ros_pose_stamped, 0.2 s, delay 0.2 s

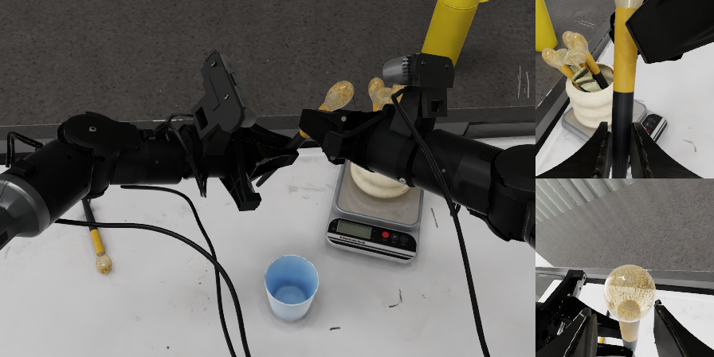R 381 -82 309, 69 66 -30, 47 -72 -52, 38. L 381 -39 257, 30 -86 -41, -95 -30 -7, 12. Camera 8 -8 717, 59 -2 -81, -4 -100 0
right_pose: {position: {x: 0.3805, y: -0.0816, z: 0.3090}, orientation: {x: -0.801, y: -0.077, z: -0.466, w: 0.368}}
right_gripper: {position: 0.0378}
left_pose: {position: {x: 0.3806, y: -0.0391, z: 0.2575}, orientation: {x: 0.664, y: -0.514, z: 0.454, w: 0.297}}
left_gripper: {position: 0.0119}

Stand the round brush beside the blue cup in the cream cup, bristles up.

right_pose: {position: {x: 0.3864, y: -0.0802, z: 0.3108}, orientation: {x: -0.798, y: -0.076, z: -0.474, w: 0.365}}
right_gripper: {position: 0.0000}
left_pose: {position: {x: 0.3806, y: -0.0390, z: 0.2570}, orientation: {x: 0.664, y: -0.514, z: 0.454, w: 0.297}}
left_gripper: {position: 0.0000}
